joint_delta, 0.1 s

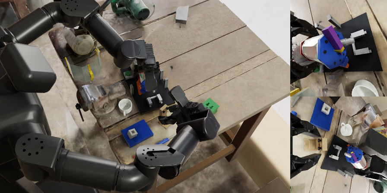R joints -86 -39 104 -64 -43 -7 68, 509 -113 60, -17 62 -77, 96 27 0, 56. L joints -101 14 -119 -86 5 53 -72, 547 123 66, 18 35 -92, -93 36 -5, 72. Camera 103 -640 1211, 27 47 -84, 87 -49 0

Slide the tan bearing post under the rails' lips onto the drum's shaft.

R505506502500502502495501 L500500500500500500500459
